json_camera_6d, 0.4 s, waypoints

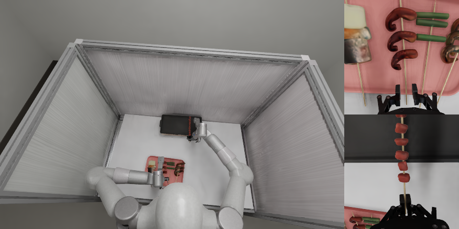R 144 205 1262, -23 39 89, 97 16 17, 3. L -68 480 1158, 6 39 92, 100 -6 -3, 21. Camera 1312, 2 -48 -88
{"right": {"position": [0.144, 0.205, 1.262], "rotation": [0.078, -0.907, 0.413, 0.971, 0.163, 0.175], "gripper": 0.003}, "left": {"position": [-0.068, 0.480, 1.158], "rotation": [-0.045, -0.920, 0.388, 0.997, -0.064, -0.034], "gripper": 0.021}}

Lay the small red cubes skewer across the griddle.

{"right": {"position": [0.149, 0.198, 1.269], "rotation": [0.079, -0.893, 0.443, 0.969, 0.173, 0.175], "gripper": 0.000}, "left": {"position": [-0.061, 0.480, 1.159], "rotation": [-0.043, -0.922, 0.384, 0.998, -0.059, -0.029], "gripper": 0.020}}
